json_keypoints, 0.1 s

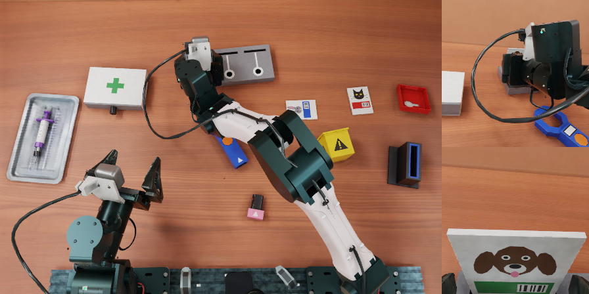R 555 91 48, 93 9 -36, 9 -100 1, 71. L 237 205 179, 96 -25 -8, -23 -95 21, 96. Camera 22 29 897, 32 1 -95, -1 -100 -1
{"right": {"points": [442.9, 80.8, 90.4, 550.3, 136.3, 47.3, 558.8, 45.8, 47.8]}, "left": {"points": [121.3, 235.1, 188.8, 223.4, 149.6, 190.8, 250.4, 259.4, 167.0]}}

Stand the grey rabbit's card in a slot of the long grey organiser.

{"right": {"points": [431.7, 81.8, 97.1, 538.8, 138.6, 54.7, 548.1, 47.2, 54.9]}, "left": {"points": [121.3, 235.1, 188.9, 223.4, 149.6, 191.0, 250.4, 259.4, 167.3]}}
